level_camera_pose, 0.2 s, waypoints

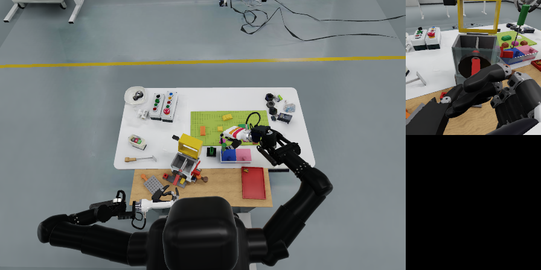R 109 956 420, -59 68 -45, -61 -1 79, 22, tips -71 113 181, -80 165 200, -69 120 145, -87 120 134, -108 124 126. L -144 1013 228, 32 42 85, 94 -1 -35, 32, tips -1 139 171, 4 195 183, 17 143 132, 32 153 122, 53 161 116. Camera 1193, 0 89 45, 100 0 0
R527739355441568455439499579022t500500500i500500500m500500500r500500500l500500500 L464753307532542585594499465032t500500500i500500500m500500500r500500500l500500500

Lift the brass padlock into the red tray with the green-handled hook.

R517743365443566451434498575004 L464753307532542585594499465036t500501500
